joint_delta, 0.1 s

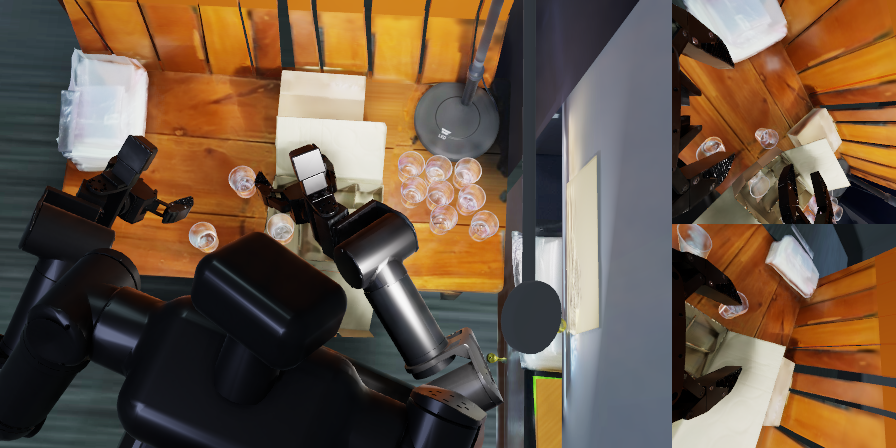R joints -19 -13 50 -108 -37 55 -15, 382 154 131, 45 61 -65, 73 -67 -12, 65. L joints 39 19 24 -151 5 72 -32, 271 327 161, 55 -16 -82, -28 -96 0, 82. Camera 14 -108 1620, 20 8 -98, 39 -92 0

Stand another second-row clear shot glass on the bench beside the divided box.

R599463370444525503501499
